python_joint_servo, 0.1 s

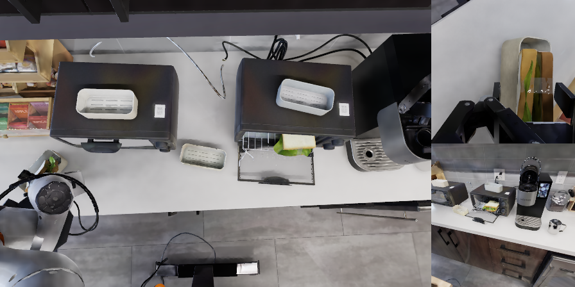R joints 30 37 18 -107 54 170 21, 509 529 93, 14 57 -81, 47 68 56, 65. Camera 452 9 963, 21 -3 -98, 0 -100 3
arm.servo_j([0.524, 0.641, 0.312, -1.875, 0.939, 2.964, 0.366])
arm.gripper.move(0.065)

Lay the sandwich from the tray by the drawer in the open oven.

arm.servo_j([0.533, 0.684, 0.305, -1.823, 0.929, 2.973, 0.366])
